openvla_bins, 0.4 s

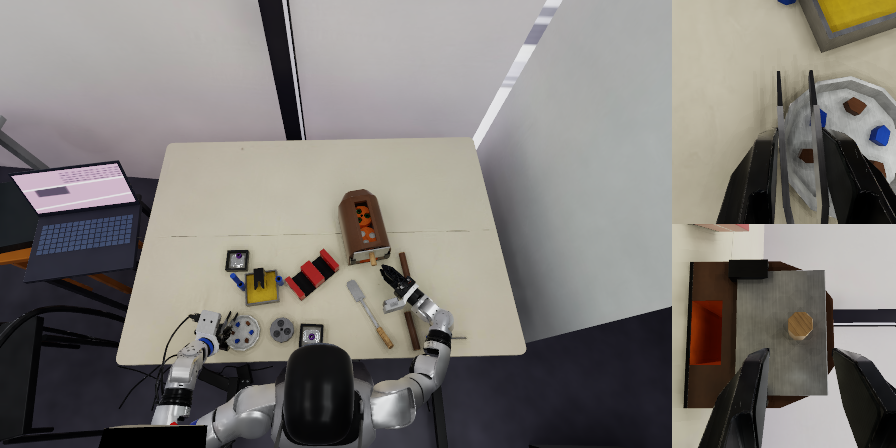R 140 134 1012, -72 -62 31, 0 -45 -90, 37. L -316 295 994, 20 -19 96, 97 16 -17, 24. Camera 1069, 0 -43 -90

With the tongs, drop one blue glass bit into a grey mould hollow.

128 128 128 128 128 128 116 148 157 108 110 145 153 71
